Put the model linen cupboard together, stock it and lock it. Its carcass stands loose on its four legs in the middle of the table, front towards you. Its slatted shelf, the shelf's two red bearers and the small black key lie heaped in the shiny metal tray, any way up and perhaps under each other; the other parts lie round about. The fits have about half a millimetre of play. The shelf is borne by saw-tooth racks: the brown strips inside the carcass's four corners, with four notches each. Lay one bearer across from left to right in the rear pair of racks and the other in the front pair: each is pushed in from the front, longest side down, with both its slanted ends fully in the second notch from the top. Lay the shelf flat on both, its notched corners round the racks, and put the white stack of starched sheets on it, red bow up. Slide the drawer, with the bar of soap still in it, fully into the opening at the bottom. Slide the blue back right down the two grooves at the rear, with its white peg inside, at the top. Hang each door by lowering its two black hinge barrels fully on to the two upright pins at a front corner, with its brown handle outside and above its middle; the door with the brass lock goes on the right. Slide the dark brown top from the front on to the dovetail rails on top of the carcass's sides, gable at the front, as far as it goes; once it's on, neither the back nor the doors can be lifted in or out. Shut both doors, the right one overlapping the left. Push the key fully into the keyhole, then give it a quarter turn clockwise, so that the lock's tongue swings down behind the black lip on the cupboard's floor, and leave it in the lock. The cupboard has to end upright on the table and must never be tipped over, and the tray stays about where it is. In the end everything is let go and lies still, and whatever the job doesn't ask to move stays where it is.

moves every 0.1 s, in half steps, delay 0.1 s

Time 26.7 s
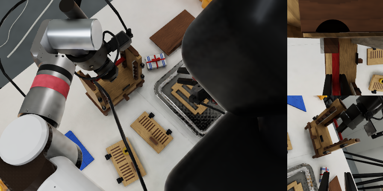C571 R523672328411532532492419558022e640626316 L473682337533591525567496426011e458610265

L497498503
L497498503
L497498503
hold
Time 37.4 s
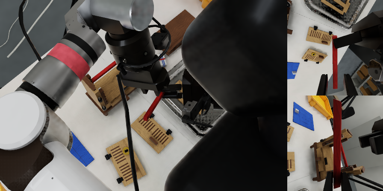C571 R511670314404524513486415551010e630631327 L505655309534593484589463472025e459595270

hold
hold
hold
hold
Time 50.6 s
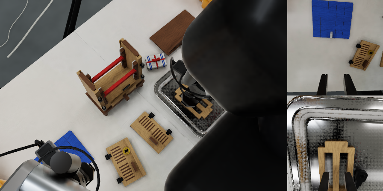C571 R539715328497599511570494572022e606647326 L455677256480596521569498572024e444586194

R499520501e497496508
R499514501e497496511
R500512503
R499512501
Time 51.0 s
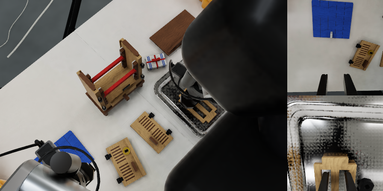C571 R539718328497599511570494572022e606647327 L455677256480596521569498572024e444586194

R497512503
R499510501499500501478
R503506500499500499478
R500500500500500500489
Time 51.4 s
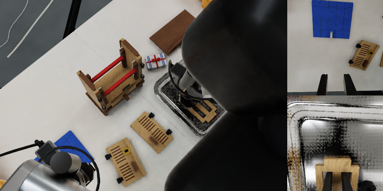C571 R538719328496599511569495572012e605647327 L455677256480596521569498572024e444586194

R500500500500500500489
R501498499500500500489
hold
R501498499500500500514
R503498500500500500509
R503498500500500500507
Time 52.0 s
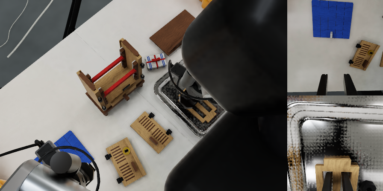C571 R538718328496599511569495572017e605647327 L455677256480596521569498572024e444586194

hold
R504484496
R507470493
R519476479
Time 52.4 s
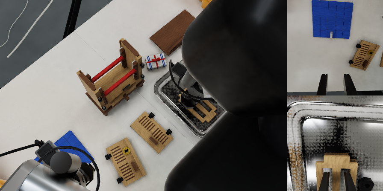C571 R539715327496599511569495572021e607647327 L455677256480596521569498572024e444586194

R533490465499502499500
R538498461
R530498471e523492498
R517498483e511494503
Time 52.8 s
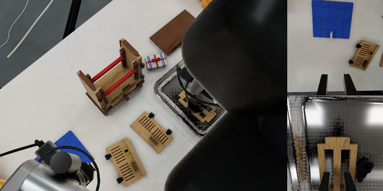C571 R545714321497599510570495571021e611646325 L455677256480596521569498572024e444586194

R506500494
hold
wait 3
R497510503501502499500
R496520504
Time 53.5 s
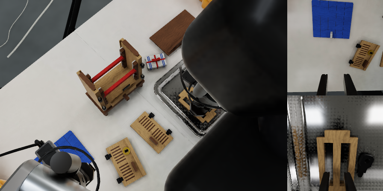C571 R546714320497599510570495571021e612645325 L455677256480596521569498572024e444586194

R494518503
R496512501
R496512501
R496512501
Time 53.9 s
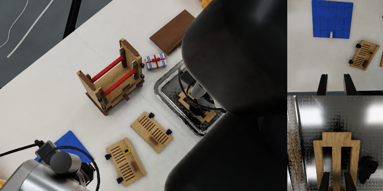C571 R545718321498599510571494570021e611646325 L455677256480596521569498572024e444586194

R497512503
R497510503
R499506501501500501480
R497502500501500501480
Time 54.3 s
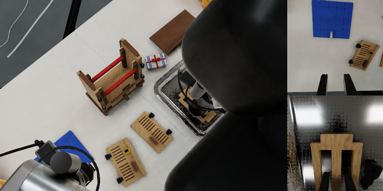C571 R545720321497599511571494570013e611646325 L455677256480596521569498572024e444586194

R499500499500500500488
R499500499500500500488
R499500499500500500488
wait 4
R501472501 L494512514508500509500
R501444501 L488524525517500517500
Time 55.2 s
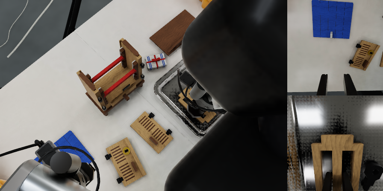C571 R545718321498599511571494570013e610646326 L454678257477594523569499573024e444588194

R473410507500480503490 L496536542528504526500
R450390509500460506490 L495542555535506533500
R422384517500440511490 L516534560539510535500
R410390519500428511490e416460600 L528522559540514533500
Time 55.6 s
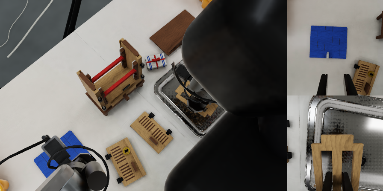C571 R539701321494599509555496583013e605644332 L451683267459581543571498571024e444597196

R403392521504426513490e406444604 L558502561542522529500
R405390522508424514490 L571488559540526528500
R405392519507426516490 L595470556541530525500
R402394522508428517490 L608458549539532523500e547582485
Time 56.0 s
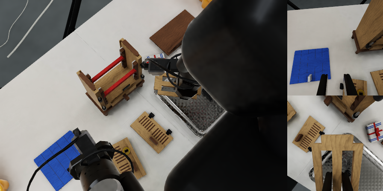C571 R521679324483598503504497600013e588634350 L462682280453552571582497557024e449615196

R396400522508434517490e422410561 L615452542536532521500e550572485
R392404520510438519490e425404555 L611450538534530518500
R385420524511446517490 L586462526524524513500
R376438521510452516490 L560476517515516507500
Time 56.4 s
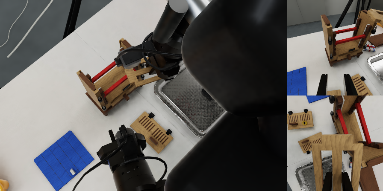C571 R500660328471596498457489590013e572619359 L483672289465524590593498537024e457628195

R381470517507464513490 L530488508507508504500
R391496516504476510490e434470489 L511498503
R431520508501488504490e461484491
R462528506501494501490
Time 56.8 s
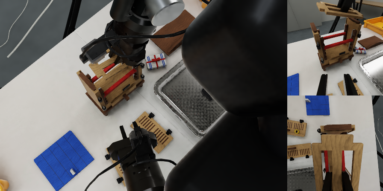C571 R478656331464593494439481577013e559613359 L489669291469519593595499532024e459631196

R487520501
R494504500
hold
hold
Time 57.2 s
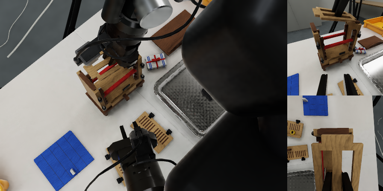C571 R475659332465593494437481575013e557613358 L489669291469519593595499532024e459631196

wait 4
R500516500
R500530500
R504542499501500499490
R503542500
R503538500504500496490
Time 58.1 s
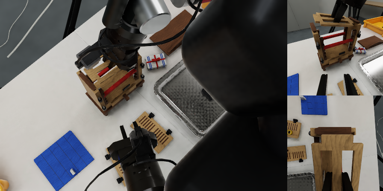C571 R474664332464593495437480575013e557615357 L489669291469519593595499532024e459631196

R504534502509500492490
R504522499512500486490
R503514500514502483490
R501510501516500482490
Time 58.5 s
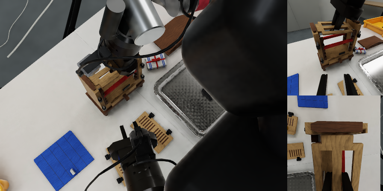C571 R474670332470595500436479574013e554616355 L489669291469519593595499532024e459631196

R501510501516500482490
R503506500510500490490
R504504496
R506506497496500496490
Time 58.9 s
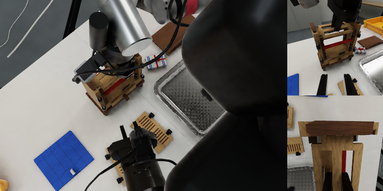C571 R474671332478597508434479572013e548614352 L489669291469519593595499532024e459631196

R504508499490500490490
R501506501486502488490e487482501
R501506501488502487490e487480501
R501506501489500488490
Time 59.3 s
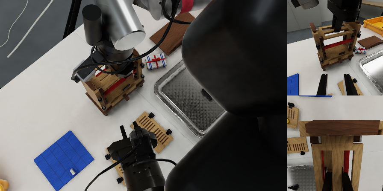C571 R475672331484599501433488574013e546613351 L489669291469519593595499532024e459631196

R501508501489500488490
R501504501493500493490
hold
hold
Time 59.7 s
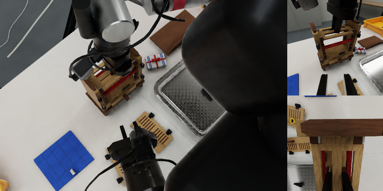C571 R475673331490599495433497574013e544612350 L489669291469519593595499532024e459631196

hold
R501508501
R501516501
R501524501
R501528501
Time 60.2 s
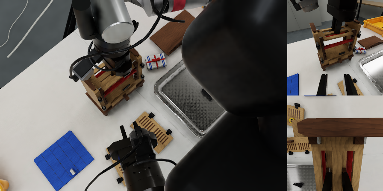C571 R475675331490599495432497574013e544612350 L489669291469519593595499532024e459631196

R501526501
R501522501
R501518501
R501516501
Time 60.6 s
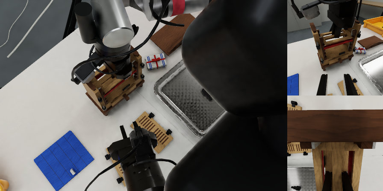C571 R475679331490599495432497574013e544614349 L489669291469519593595499532024e459631196

R501510501
R501504501
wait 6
R500502500500502500514
R500502500500502500506
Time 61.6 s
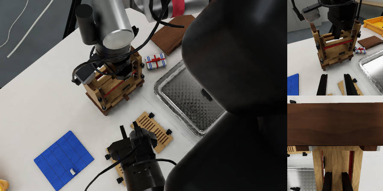C571 R475680331490599495433497574014e544614349 L489669291469519593595499532024e459631196

hold
hold
R501484499
R501468499
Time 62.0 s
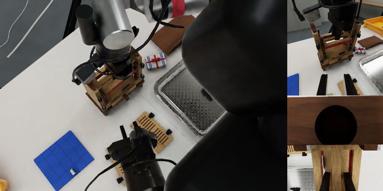C571 R475680331491599495433497574019e544614349 L489669291469519593595499532024e459631196

R497434500
R497412500
R501406507500520500500
R511412514497540497500
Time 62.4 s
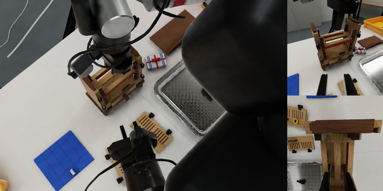C571 R476668331491599495436498576019e544609351 L489669291469519593595499532024e459631196

R519446520496560493500e509460521
R524476525493576490500e515468522
R529492527495580489500
R528490526493580490500
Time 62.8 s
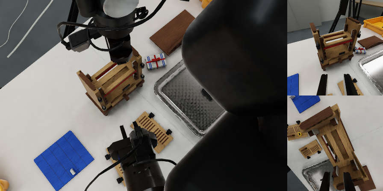C571 R480658336495600495478504598019e546603355 L489669291469519593595499532024e459631196

R528492523493578490500
R529492525493580490500e525482520
R531492523495580491500e528476523
R528490529497580491500
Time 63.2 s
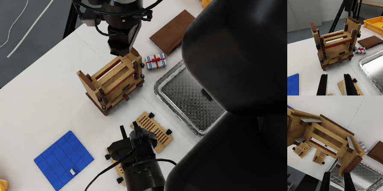C571 R486657341498600492538508592019e550602358 L489669291469519593595499532024e459631196

R526494525496578493500
R529498525496580493500
R531506523496580493500
R528512523496580493500e534490518
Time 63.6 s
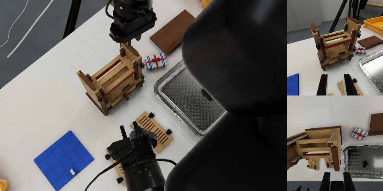C571 R492657347499600490588506548019e557601362 L489669291469519593595499532024e459631196

R528522523496580493500e535492516
R529526527499580493500
R531540523499580493500
R529550525497580494500
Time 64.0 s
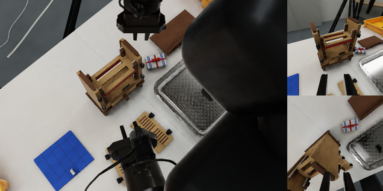C571 R497662351497599489600502496019e563601364 L489669291469519593595499532024e459631196

R529566525499580496500
R529576525500580494500
R532590522500580494500
R532600522500580494500
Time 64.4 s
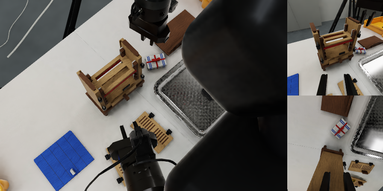C571 R502675356494599491580499440019e570607364 L489669291469519593595499532024e459631196

R532606522500578494500
R529608519499576496500e522566474
R524584513500556497500e516556476
R517560506499538499500
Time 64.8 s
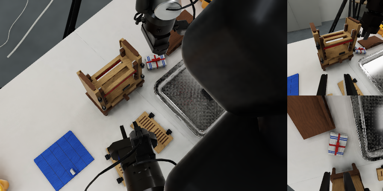C571 R509698361494600495533498406019e575618361 L489669291469519593595499532024e459631196

R504524504500518500500
R501508501
hold
hold
